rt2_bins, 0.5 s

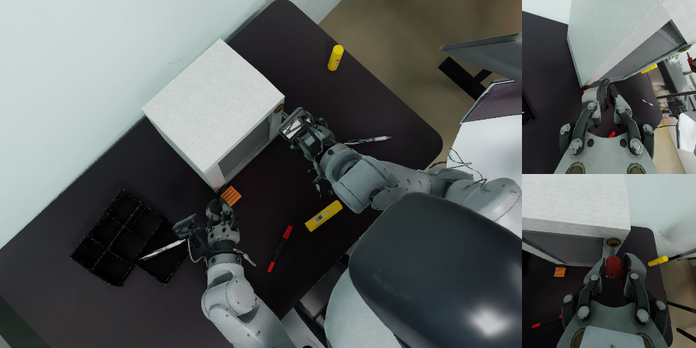R 434 -157 296, 87 -11 -48, -2 -98 18, 28. L 429 90 198, 73 -58 -37, -31 -76 57, 0. Camera 253 126 1334, 14 -13 -98, -70 -71 0

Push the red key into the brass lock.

0 129 128 128 128 128 128 255 128 128 128 128 128 128 255
